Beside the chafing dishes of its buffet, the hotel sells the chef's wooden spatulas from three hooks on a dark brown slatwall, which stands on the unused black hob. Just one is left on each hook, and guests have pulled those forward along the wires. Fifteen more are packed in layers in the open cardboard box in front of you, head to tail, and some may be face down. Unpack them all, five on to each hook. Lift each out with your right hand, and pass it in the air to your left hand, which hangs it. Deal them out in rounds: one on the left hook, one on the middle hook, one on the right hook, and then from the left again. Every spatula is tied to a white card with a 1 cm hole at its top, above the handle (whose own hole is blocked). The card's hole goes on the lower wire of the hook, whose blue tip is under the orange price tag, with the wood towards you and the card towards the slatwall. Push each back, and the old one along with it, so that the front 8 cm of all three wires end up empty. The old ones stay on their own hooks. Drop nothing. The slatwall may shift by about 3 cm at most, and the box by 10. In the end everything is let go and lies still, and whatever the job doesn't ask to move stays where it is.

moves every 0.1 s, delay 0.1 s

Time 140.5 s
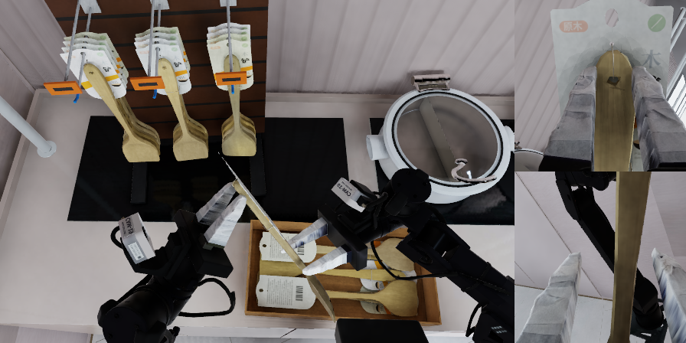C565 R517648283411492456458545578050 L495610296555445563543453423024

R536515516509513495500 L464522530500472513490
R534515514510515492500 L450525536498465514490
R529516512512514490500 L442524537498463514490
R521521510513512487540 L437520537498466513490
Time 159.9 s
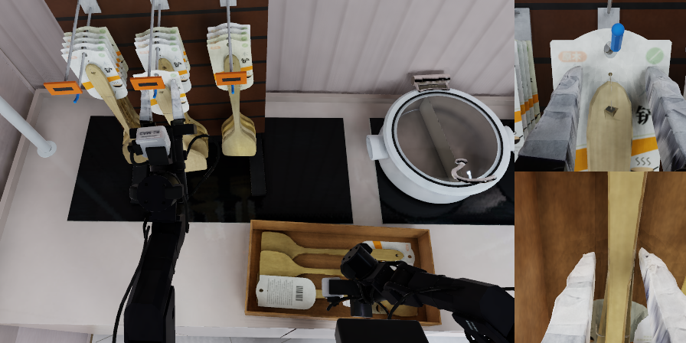C565 R555754282471596501504500600017 L459632358492447585600499509041

R501500501500500500484 L494514539504500501500
R501500501500501500484 L496514530501500500500
R501500501500501500484 L497510518
L498508511
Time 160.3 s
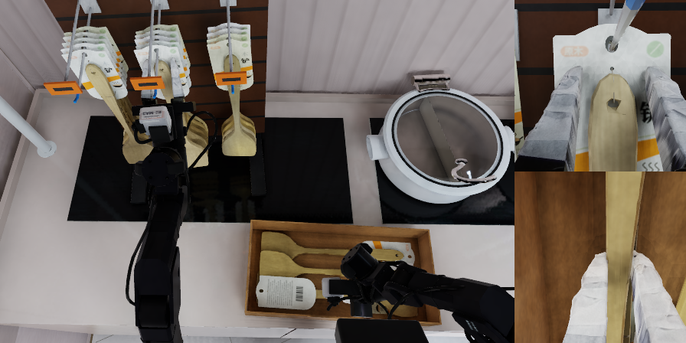C565 R555754282471596501504500600017 L458633367492442581600499509041

R500493501 L500508496496500500500
R500486500 L501508483494500500500
R500472501 L505502457492500500509
R498459504 L507492433492500499509
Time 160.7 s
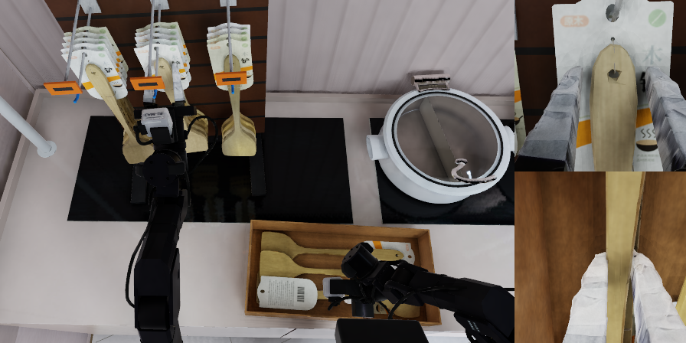C565 R556752282472596499504502600017 L457639366492448585600500509043

R496452508502500502490 L510482419493500498500
R495452509 L510477414494500499500
R496463508 L508479431496501499500
R496472507 L505482448498501499500
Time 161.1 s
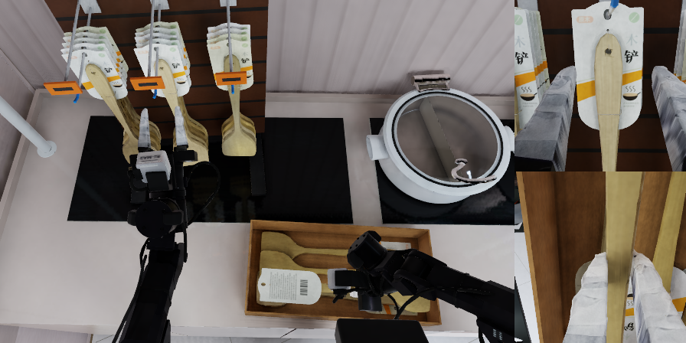C565 R555734285472596500504501600017 L460636338491461592600500510049

R498485503 L503490472
R498493501 L502497488
R500498500 L501501497
L500503500
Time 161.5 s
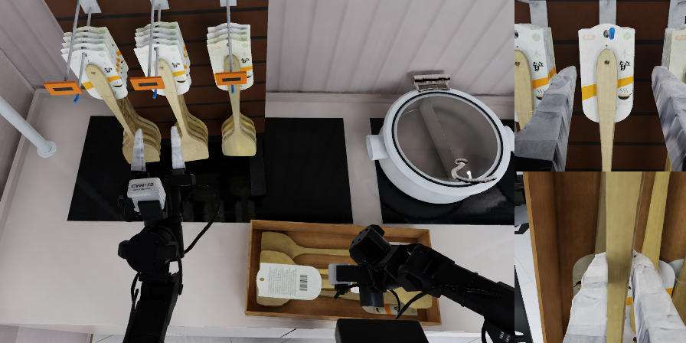C565 R555731285471596501504501600017 L461632331492461592600499509049

L500503500
L500503500
hold
hold
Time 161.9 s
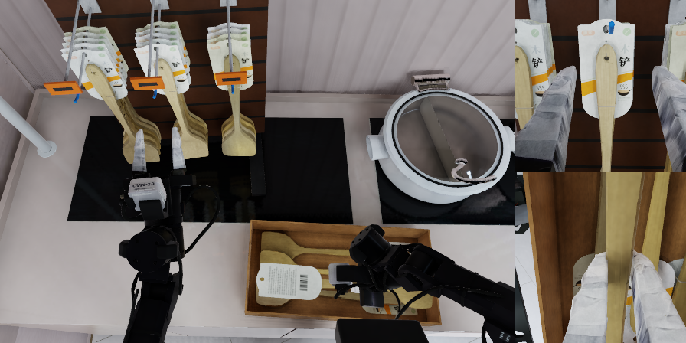C565 R555731285471596501504501600017 L461633331492462592600500509049

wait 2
R494493500500502504490 L501496497502502498500
R490486501500504507490 L502492493503504497500
R479469504499508516490 L505485484505509494500
R470456506499511522490 L508479477508512491500
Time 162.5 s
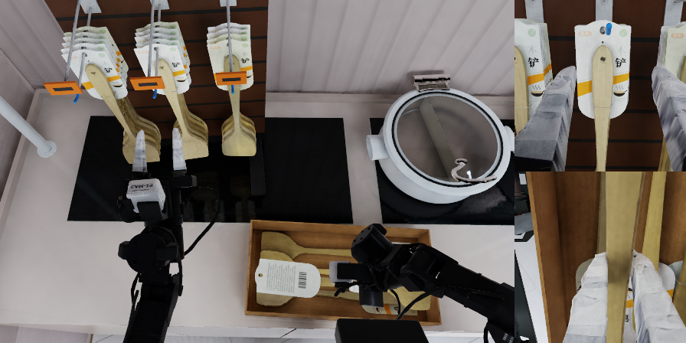C565 R553728286465594501509503600017 L462632330494461592600496504049

R463441508496512528490 L510475471509515490500
R460433507493511533490 L514474468508519490500
R460427509490508535490 L516474466507521490500
R463425508487505534490 L518475466506522490500
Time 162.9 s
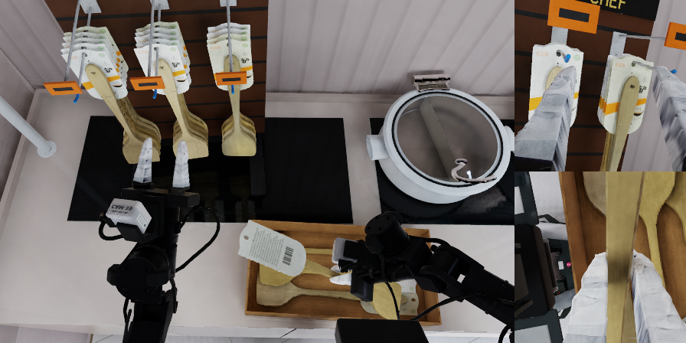C565 R536701287427568499521523595017 L468624319513452587594479474049

R465424509486500533490 L521478467503525490500
R466423508486495534490 L524479467502527491500
R469426504486489532490 L526478464500529492500
R472428499489483531490 L529478463498532492500
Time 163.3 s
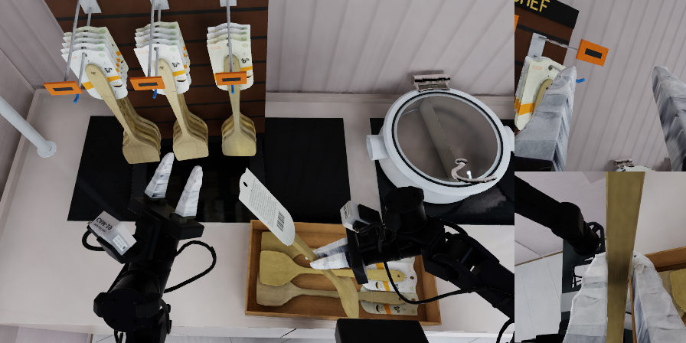C565 R522670288405525482497551586017 L479617307539448576572465439049

R477437491496482527490 L527478463497530494500
R480447485502482523490 L524480466497528495500
R485464483503486515490 L516485475498519497500
R490476486504492511490 L509491484500511499500
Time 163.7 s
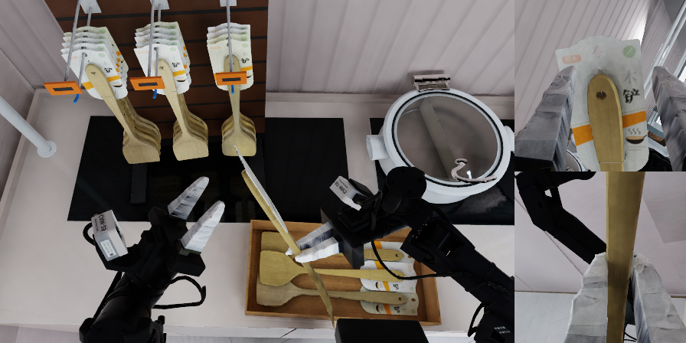C565 R515651285408497461465550579017 L488610295560448561542456421049

R496488492502496505490 L504495491500506500500
R499495496502499503490 L501497496
L500498499
hold
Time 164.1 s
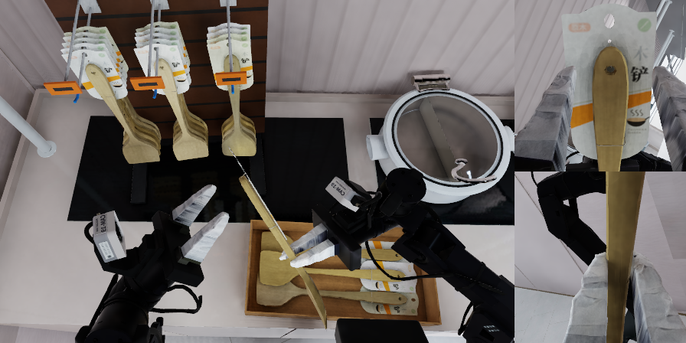C565 R513646282411492456457545578017 L489609292564448556536455418049

hold
hold
hold
hold
hold
